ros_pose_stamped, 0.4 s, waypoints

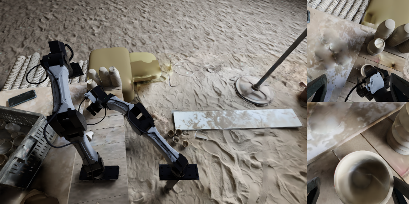R 414 309 530, 33 61 -72, 87 -49 -1, 98. L 418 363 801, 48 28 -83, 50 -87 0, 85. Camera -187 -48 1427, 57 -3 -82, -2 -100 2
right_pose: {position: {x: 0.4139, y: 0.3087, z: 0.5295}, orientation: {x: -0.801, y: -0.468, z: -0.320, w: 0.192}}
right_gripper: {position: 0.0975}
left_pose: {position: {x: 0.4180, y: 0.3631, z: 0.8008}, orientation: {x: -0.924, y: -0.248, z: -0.281, w: 0.075}}
left_gripper: {position: 0.0855}

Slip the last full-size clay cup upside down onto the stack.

right_pose: {position: {x: 0.4287, y: 0.3156, z: 0.5234}, orientation: {x: -0.805, y: -0.460, z: -0.323, w: 0.189}}
right_gripper: {position: 0.0904}
left_pose: {position: {x: 0.4179, y: 0.3631, z: 0.8010}, orientation: {x: -0.924, y: -0.249, z: -0.282, w: 0.075}}
left_gripper: {position: 0.0862}
